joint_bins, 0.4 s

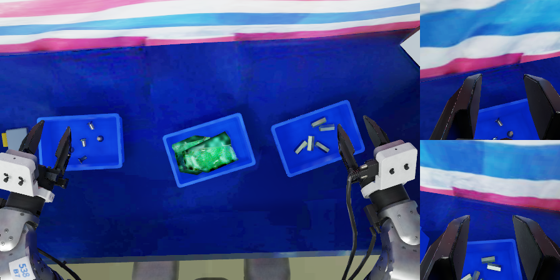R joints -10 -27 -33 -37 28 66 31, 295 -222 178, 86 30 -41, 30 -95 -7, 38. L joints -10 29 39 -43 -21 72 -31, 288 233 173, 90 -23 -38, -22 -97 6, 38. Camera 299 -3 877, -3 0 -100, 0 -100 0

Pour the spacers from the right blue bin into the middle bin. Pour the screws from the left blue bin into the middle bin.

124 97 149 181 117 116 149 116 141 144 137 153 130 135 122 114
